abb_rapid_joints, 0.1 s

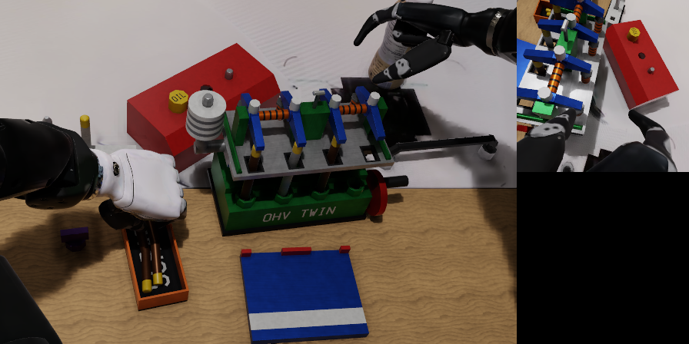R joints -69 -17 4 48 -32 0 54, 620 -66 203, -9 65 -76, 93 32 17, 52, tips -1 82 174, -2 149 179, -14 100 120, -32 100 119, -50 103 119. L joints -81 49 -118 18 32 -20 25, 462 203 33, 7 0 -100, 28 -96 2, 10, tips -1 105 161, -4 136 172, 7 102 116, 26 106 115, 44 111 111. Camera 6 217 759, 60 -17 -78, -7 -98 16
T_ROB_R: MoveAbsJ [-69.4,-16.9,3.6,48.1,-32.4,-0.3,54.3], vmax, fine, tool0;
T_ROB_R: g_MoveTo 52.2;
T_ROB_R: Set_thumb [-0.5,81.9,173.7];
T_ROB_R: Set_index [-1.8,149.1,179.2];
T_ROB_R: Set_middle [-14.3,100.0,119.8];
T_ROB_R: Set_ring [-32.0,99.9,119.4];
T_ROB_R: Set_little [-50.4,102.8,118.7];
T_ROB_L: MoveAbsJ [-80.7,48.7,-117.9,18.3,31.5,-20.2,24.5], vmax, fine, tool0;
T_ROB_L: g_MoveTo 10.0;
T_ROB_L: Set_thumb [-0.9,104.9,161.3];
T_ROB_L: Set_index [-3.7,135.9,172.0];
T_ROB_L: Set_middle [7.3,102.2,116.1];
T_ROB_L: Set_ring [26.3,106.3,114.7];
T_ROB_L: Set_little [44.2,110.6,111.2];

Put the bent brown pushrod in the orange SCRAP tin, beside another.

T_ROB_R: g_MoveTo 57.5;
T_ROB_R: Set_thumb [-0.5,82.0,173.7];
T_ROB_L: MoveAbsJ [-80.5,48.2,-118.1,18.5,32.1,-20.2,25.5], vmax, fine, tool0;
T_ROB_L: g_MoveTo 19.7;
T_ROB_L: Set_thumb [-0.9,104.7,161.4];
T_ROB_L: Set_index [-3.7,136.0,172.0];
